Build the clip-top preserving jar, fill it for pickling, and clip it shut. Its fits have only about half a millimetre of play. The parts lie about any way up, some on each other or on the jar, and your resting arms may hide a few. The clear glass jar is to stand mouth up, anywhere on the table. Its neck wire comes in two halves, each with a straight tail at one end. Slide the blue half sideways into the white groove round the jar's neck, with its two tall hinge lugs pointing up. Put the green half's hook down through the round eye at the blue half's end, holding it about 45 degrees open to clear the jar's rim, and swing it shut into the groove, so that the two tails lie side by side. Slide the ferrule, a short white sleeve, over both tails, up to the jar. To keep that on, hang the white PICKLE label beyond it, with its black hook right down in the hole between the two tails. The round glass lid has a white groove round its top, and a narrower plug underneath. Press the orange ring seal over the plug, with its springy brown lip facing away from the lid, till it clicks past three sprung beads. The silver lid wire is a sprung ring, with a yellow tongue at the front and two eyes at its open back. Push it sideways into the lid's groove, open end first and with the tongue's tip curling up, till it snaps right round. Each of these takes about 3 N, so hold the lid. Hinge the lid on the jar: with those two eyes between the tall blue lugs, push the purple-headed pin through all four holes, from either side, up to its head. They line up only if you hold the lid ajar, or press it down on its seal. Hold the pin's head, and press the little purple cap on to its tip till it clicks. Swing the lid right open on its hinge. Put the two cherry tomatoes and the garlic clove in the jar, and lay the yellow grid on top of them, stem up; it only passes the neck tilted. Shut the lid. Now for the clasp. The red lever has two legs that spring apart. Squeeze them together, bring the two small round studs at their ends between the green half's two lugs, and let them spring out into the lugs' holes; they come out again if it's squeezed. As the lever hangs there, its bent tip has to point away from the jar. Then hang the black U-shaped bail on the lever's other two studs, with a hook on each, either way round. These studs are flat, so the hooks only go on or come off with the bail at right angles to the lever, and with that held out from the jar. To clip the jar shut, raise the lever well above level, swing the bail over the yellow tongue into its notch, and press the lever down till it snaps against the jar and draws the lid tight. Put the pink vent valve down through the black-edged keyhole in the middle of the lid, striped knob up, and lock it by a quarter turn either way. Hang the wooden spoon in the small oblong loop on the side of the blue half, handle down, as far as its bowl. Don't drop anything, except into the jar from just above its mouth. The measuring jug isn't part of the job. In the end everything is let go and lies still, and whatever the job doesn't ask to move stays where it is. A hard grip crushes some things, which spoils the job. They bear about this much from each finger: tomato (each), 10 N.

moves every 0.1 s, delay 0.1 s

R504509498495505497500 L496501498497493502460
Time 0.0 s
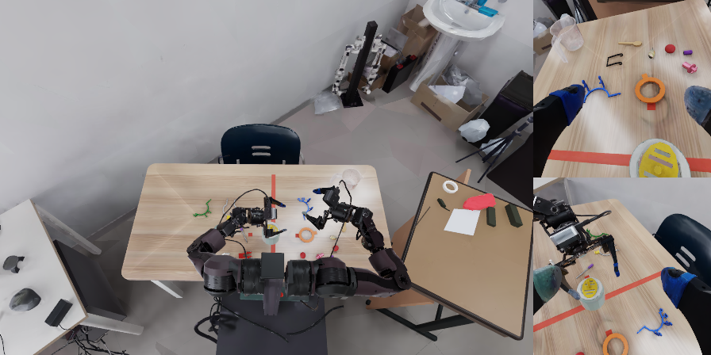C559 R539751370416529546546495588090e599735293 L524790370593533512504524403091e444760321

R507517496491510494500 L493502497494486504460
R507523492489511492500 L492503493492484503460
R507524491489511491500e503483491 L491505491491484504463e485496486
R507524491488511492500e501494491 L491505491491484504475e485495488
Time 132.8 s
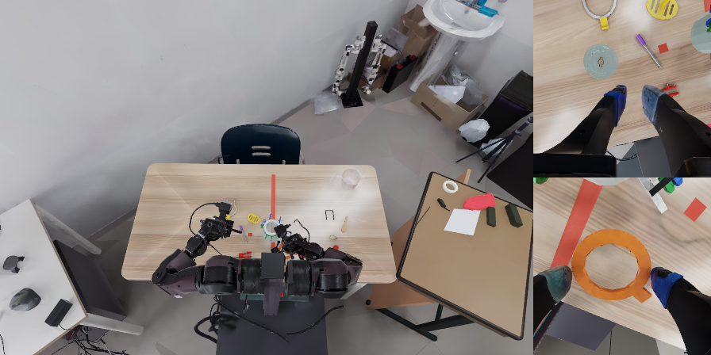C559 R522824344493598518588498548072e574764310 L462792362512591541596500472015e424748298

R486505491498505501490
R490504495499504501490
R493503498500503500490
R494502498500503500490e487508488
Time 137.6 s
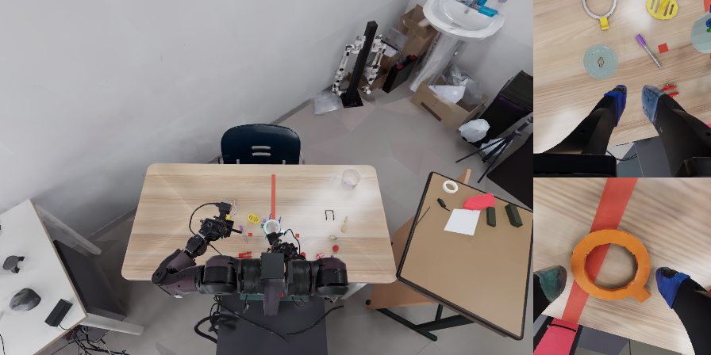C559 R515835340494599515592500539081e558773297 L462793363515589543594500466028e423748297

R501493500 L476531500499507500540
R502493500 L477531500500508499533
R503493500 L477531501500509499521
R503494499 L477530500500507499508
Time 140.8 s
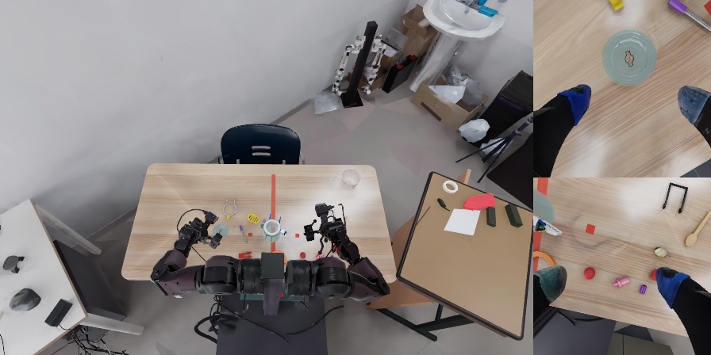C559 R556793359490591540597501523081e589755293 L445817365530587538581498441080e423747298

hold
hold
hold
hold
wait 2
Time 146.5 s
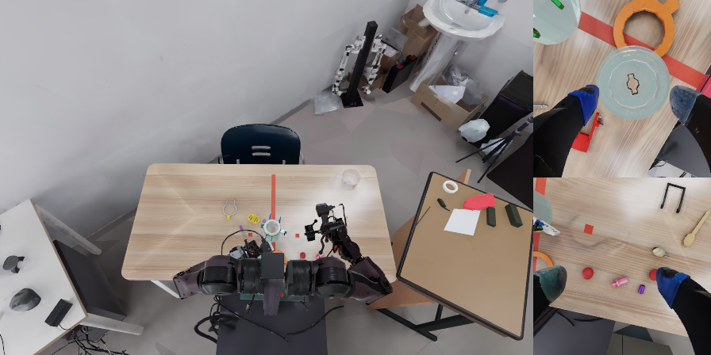C559 R557793359490591541597500523081e590753293 L501824336545587521542500409065e435761298

L509498495500502499490
L507498496
L507499500
L508500502
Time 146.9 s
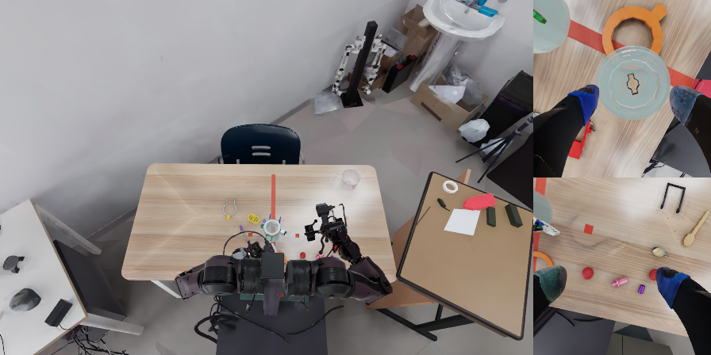C559 R557793359490591541597500523081e590753293 L503824335545587520540500409065e436763298

L508501503
L505501504
L502500503
hold
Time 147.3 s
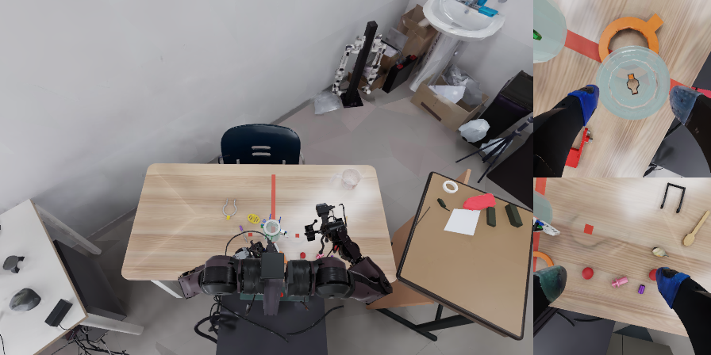C559 R557793359490591541597500523081e590753293 L506824335546587520540499408065e438764298

hold
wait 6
L502501501
L505502503501500500490
L507501504502499499490
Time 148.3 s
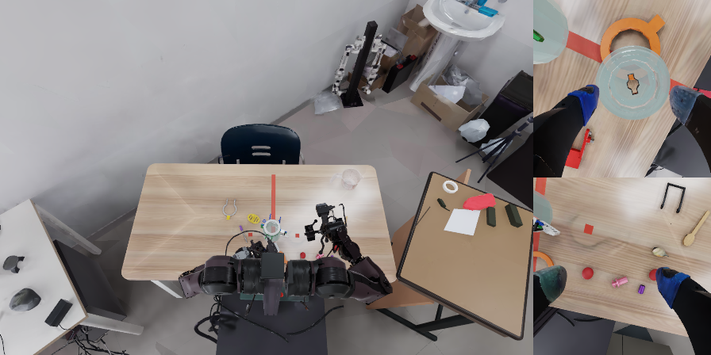C559 R557793359490591541597500523081e590753293 L506825336545587520540500408065e439764299

L508501504
L510501505
L512502505
L512501506
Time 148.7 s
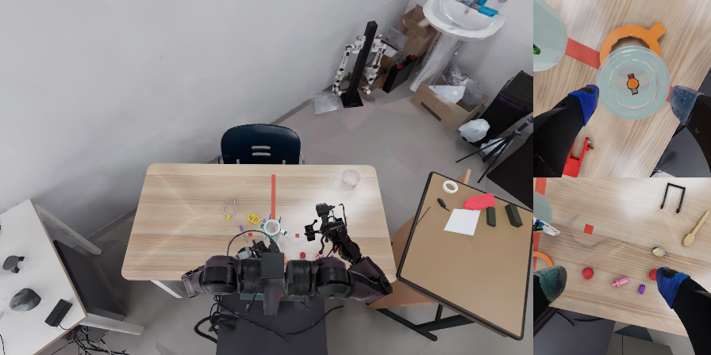C559 R557793359490591541597500523081e590753293 L509826337546586521540501408065e441766300

L511501505
L509501504
L508501504
L508501504
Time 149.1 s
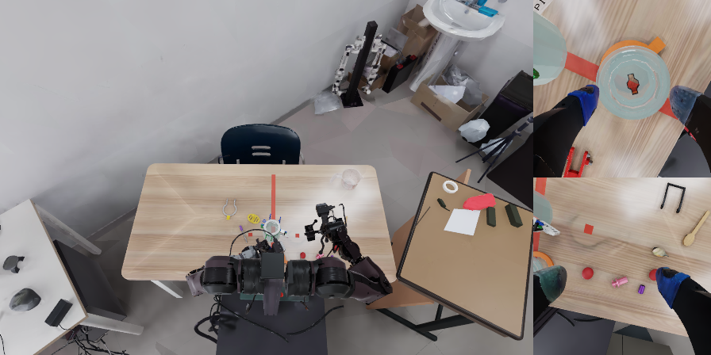C559 R557793359490591541597500523081e590753293 L512826339546586521540501408065e444767301

L508501505
L506500503
L503499502
hold
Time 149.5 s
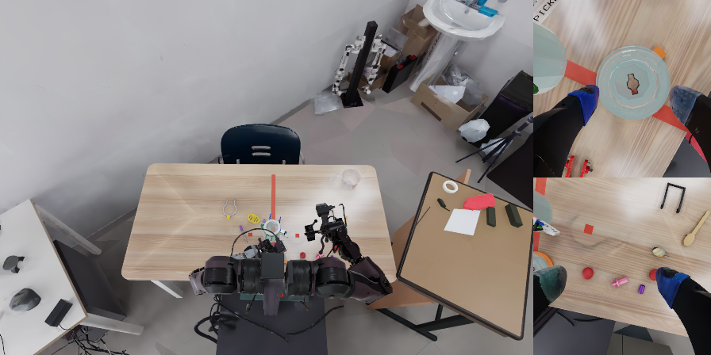C559 R557793359490591541597500523081e590753293 L514827339546586521540501408065e446768302

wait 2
L501498501
L501496501
L501498501
L502500501
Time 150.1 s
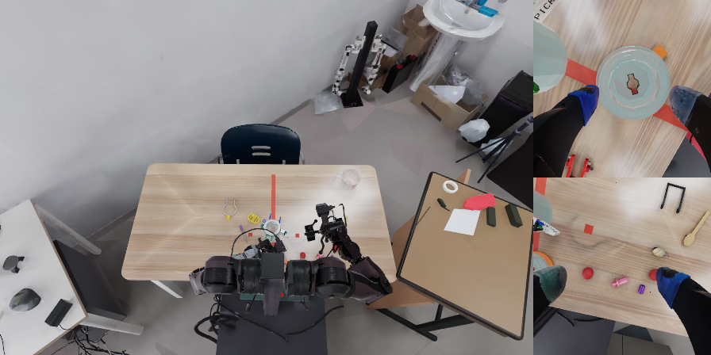C559 R557793359490591541597500523081e590753293 L514827340545587521541501409065e446768302

hold
hold
hold
hold
hold
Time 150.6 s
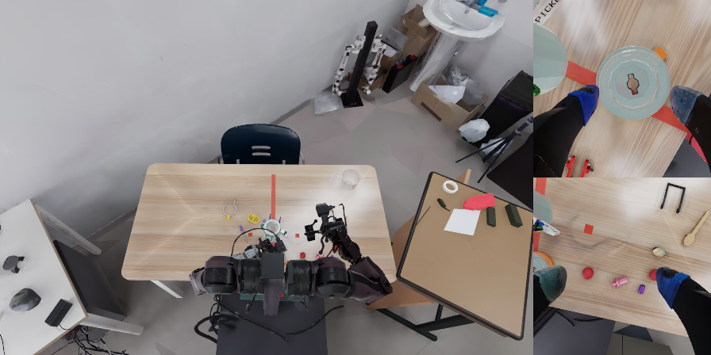C559 R557793359490591541597500523081e590753293 L514827340546586521541501409065e446768302

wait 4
L500501500
hold
L500503500
L500505500
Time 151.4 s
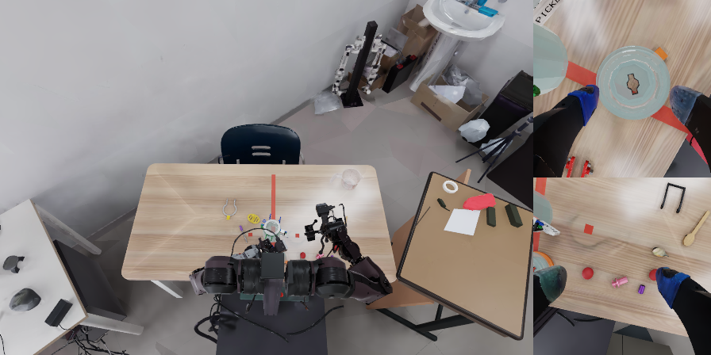C559 R557793359490591541597500523081e590753293 L514827340546586522541501409065e446768302

L500506499
L500506499
L500505499
L500506499
